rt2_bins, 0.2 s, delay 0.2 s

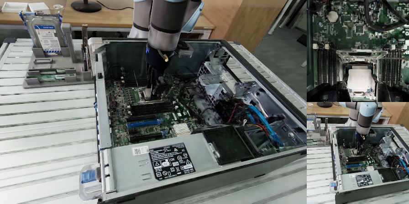R 336 -52 45, 0 0 -100, 100 -1 0, 41. Camera 692 -204 410, -62 28 -73, 26 95 15

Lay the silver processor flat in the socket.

0 128 128 128 128 128 128 168
